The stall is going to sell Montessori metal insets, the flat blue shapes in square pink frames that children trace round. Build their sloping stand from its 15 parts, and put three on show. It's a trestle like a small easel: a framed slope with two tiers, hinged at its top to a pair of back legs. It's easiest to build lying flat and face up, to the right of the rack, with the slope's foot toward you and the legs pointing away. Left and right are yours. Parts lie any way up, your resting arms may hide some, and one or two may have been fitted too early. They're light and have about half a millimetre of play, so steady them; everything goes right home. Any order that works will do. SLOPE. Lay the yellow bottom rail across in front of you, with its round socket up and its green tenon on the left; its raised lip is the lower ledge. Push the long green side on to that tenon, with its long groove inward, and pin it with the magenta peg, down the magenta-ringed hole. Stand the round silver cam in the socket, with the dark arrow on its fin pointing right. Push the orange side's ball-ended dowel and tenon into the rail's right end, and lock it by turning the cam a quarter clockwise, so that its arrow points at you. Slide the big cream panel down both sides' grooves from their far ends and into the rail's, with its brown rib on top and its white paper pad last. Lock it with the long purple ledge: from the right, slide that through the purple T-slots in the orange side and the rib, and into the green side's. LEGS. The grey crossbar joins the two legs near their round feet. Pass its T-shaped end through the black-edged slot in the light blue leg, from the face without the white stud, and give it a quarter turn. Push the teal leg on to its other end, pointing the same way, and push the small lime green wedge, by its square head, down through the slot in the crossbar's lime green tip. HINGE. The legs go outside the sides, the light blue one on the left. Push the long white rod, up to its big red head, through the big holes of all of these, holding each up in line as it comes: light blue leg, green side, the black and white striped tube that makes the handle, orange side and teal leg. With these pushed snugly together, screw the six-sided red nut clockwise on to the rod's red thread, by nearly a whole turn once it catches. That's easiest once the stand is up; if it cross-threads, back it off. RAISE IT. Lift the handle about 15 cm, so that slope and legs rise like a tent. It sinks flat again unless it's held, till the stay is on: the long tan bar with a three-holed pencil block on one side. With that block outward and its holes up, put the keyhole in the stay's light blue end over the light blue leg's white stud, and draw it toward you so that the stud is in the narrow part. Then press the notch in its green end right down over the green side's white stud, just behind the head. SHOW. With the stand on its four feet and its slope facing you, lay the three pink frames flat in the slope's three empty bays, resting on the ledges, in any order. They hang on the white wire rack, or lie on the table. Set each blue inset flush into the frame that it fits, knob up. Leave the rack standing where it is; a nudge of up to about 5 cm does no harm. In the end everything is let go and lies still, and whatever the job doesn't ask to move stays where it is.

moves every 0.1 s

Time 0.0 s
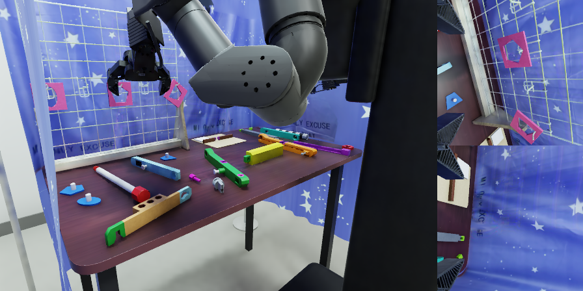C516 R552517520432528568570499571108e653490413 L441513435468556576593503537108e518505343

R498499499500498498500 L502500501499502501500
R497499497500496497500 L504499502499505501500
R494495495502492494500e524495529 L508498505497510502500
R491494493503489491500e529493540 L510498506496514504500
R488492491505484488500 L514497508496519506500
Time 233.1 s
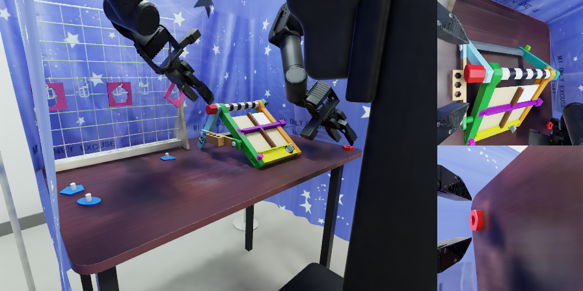C516 R622561485563571531456500590057e572451508 L488521464554571546562505421087e447423367

R500501498
R500501497
R500500498
R500500498
R500500498
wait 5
R505505502 L500500500501500500467
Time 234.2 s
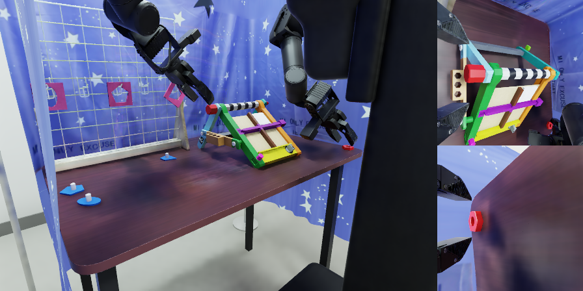C516 R622561484563571531456500590057e574452509 L488521464554570546562505421085e447423368

R509509504 L500500500501500500467
R513512506e521515507 L505505503500501500474
R514514507e525517507 L509511507500501500490
R509509502 L512515510
R503503500 L513517510
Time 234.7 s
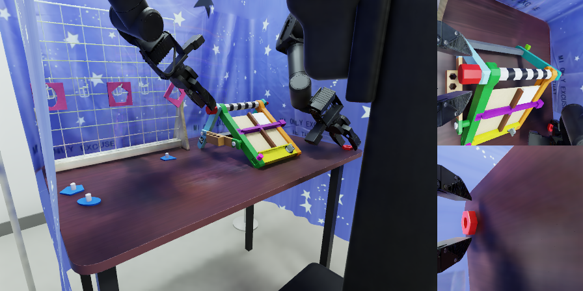C516 R627566486564571530456501590057e581457511 L491525467554570546561505421055e446424372

L508510506
Re506503502 L503503502
Re506503502
hold
hold
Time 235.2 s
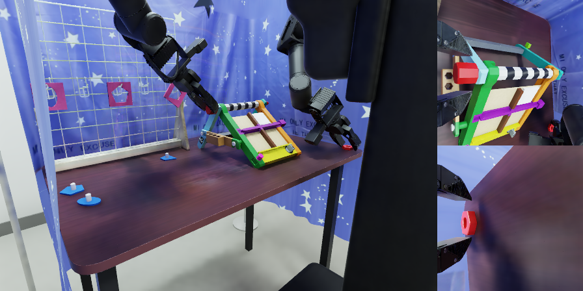C516 R627566486564571531456501590057e582457511 L492527468554570546561505421055e446425375

hold
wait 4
R500500500500500500460 L500500500500500500460
R500500500500500500460 L500500500500500500460
R500500500500500500460 L500500500500500500460
R500500500500500500466 L500500500500500500470
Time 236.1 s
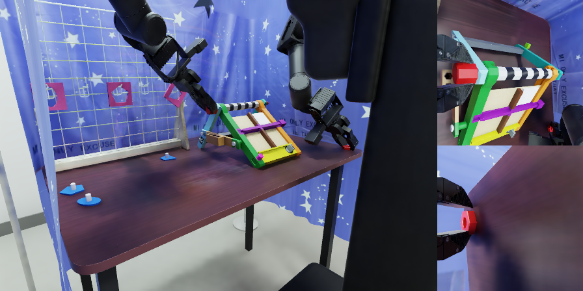C516 R627566486563571531456500590035e582457512 L492527468554570546561505421032e446425376

R500500500500500500466 L500500500500500500470
R500500500500500500466 L500500500500500500470
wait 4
R500490500
R500480500
R495470507
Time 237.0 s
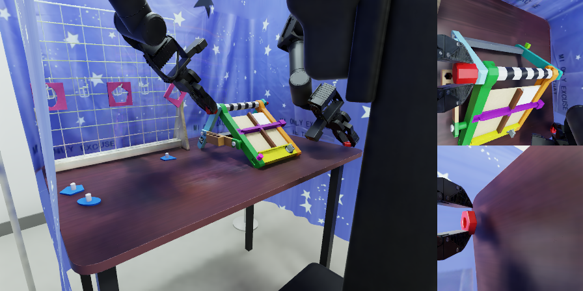C516 R627561486564571530456501590035e583452513 L492527468554570546561505421032e446425376

R490465513
R480456524500499501490
R473449531499499502490
R463450535498496510490
R457454534496492517490
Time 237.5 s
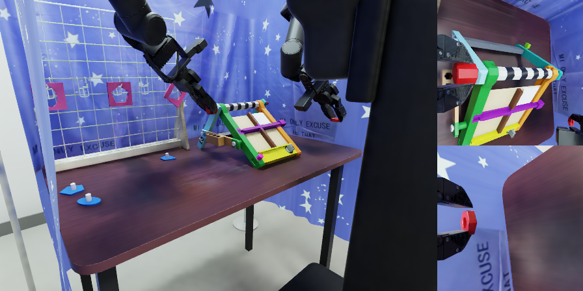C516 R615539499557576531451501587035e592429517 L492527468554570546561505421032e446425376

R457469524493488525490
R457483516491484531490
R458490507491480535490e629491480
R452491507493477541490e615443447
R441490506496469549490e578405432
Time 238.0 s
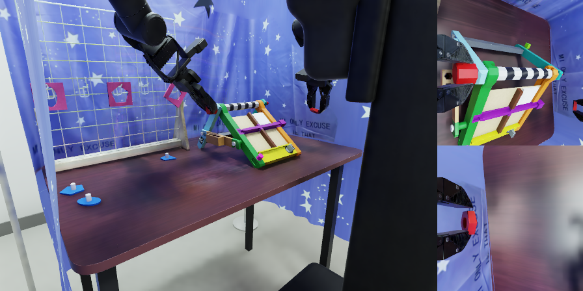C516 R598534511511594533436481574035e630417514 L492527468554570546561505421032e446425376

R431485500496460559490e558411435
R427480491500452565490e553446450
R432476482504447569490e556489467
R443476473510447569490e563534479
R455481463514449567490e570577482
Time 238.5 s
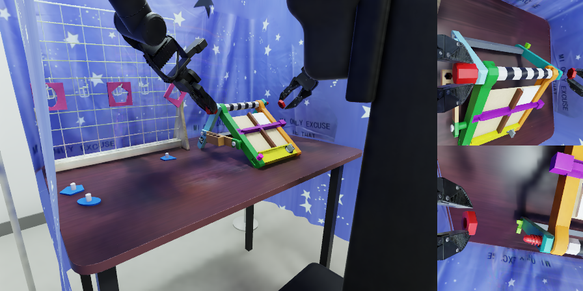C516 R566528526437568537445427540035e645411504 L492527468554570546561505421032e446425376

R469491456515455560490e572608476
R480501457516464553490e573635458
R491510466513475540490e559630448
R492514478510486530490e535615448
R493511493505497515490e514569464
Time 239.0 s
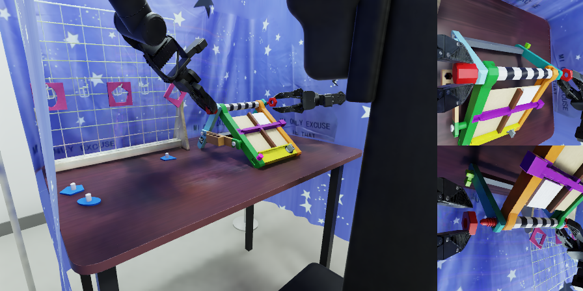C516 R555527515401509512491401508035e667453491 L492527468554570546561505421032e446425376

R488502499501501505490
R491495499
R496498498
R499499499
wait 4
R498500497
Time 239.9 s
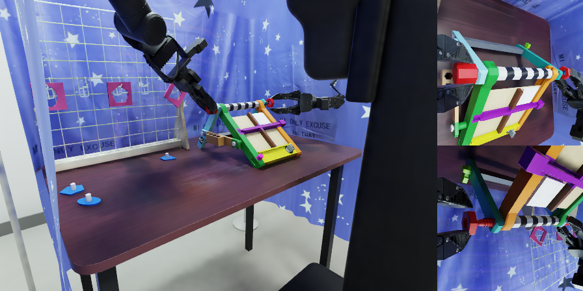C516 R552527515401506512494400507035e667459487 L492527468554570546561505421032e446425376

R497500496
R496500495
R496501495499500499490
R496502495497500497490
R496502496495500496490
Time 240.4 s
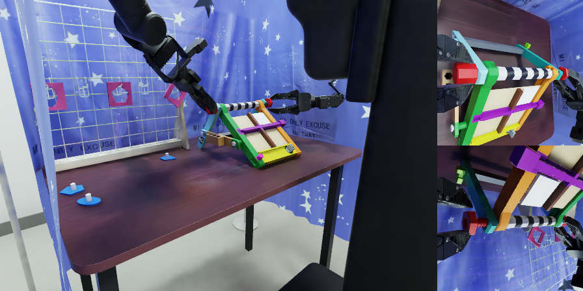C516 R550527512401509511492401510035e667459487 L492527468554570546561505421032e446425376

R495501495495500496490
R495500495495500495490
R496500496495500496490
R497499496497500498490
R498499498
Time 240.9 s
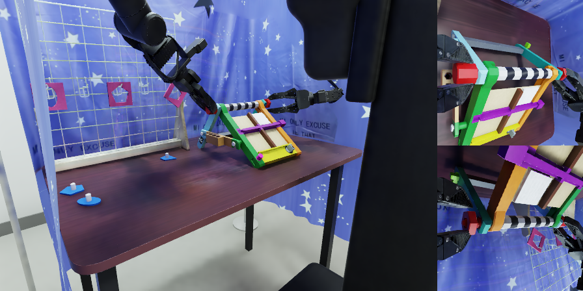C516 R548527511402516511486402517035e667455489 L492527468554570546561505421032e446425375

hold
hold
hold
R500500499497500498490 L500500500502500501490
R500500500495500496490 L500500500504500502490
R500500499491499492490 L500500500507500505490
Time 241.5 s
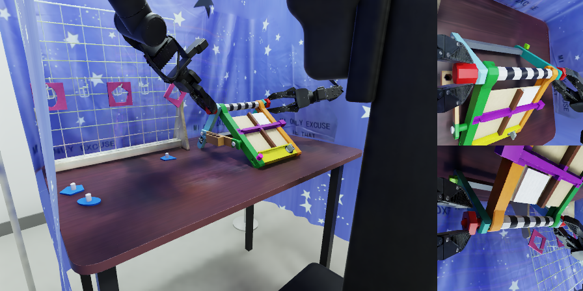C516 R548527511403521510482404523035e667452491 L492527468552570549561510421032e446426374

R500501499487499490490 L500500500510500508490
R500500499483499486490 L500500499514499511490
R500500499479500483490 L500500499517499513490
R500499498476499481490 L500500499519500514490
R500499498474499480490 L500500499520500515490
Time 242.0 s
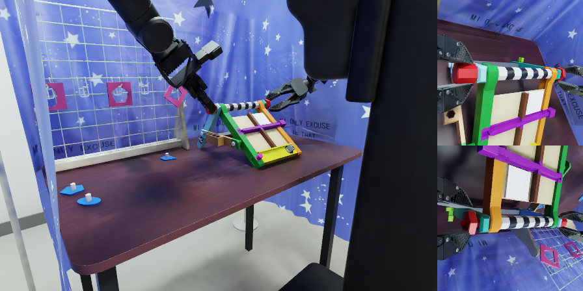C516 R549528510414550496457430557035e662438499 L492527469537562569553547430032e446429367

R499498499473498478490 L500500498521499516490
R499498500471499477490 L500500498523499517490
R499498500470500477490e471482522 L500500499524499517490
R499498500468501477490e442458540 L500501499524499517490
R497496501464502474490e408422562 L498501499524499518490
